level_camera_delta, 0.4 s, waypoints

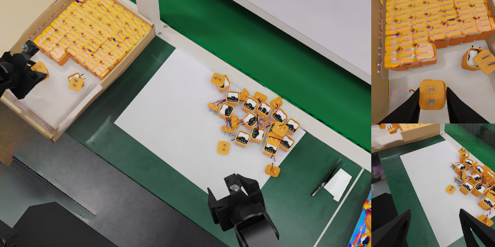R 88 1247 239, -34 59 73, 91 -1 42, 69. L -366 1322 541, 45 77 44, 66 4 -75, 35. Camera 1394, 0 96 29, 100 0 0

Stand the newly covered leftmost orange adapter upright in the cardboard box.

R500500500500500500501 L515514494498500496495
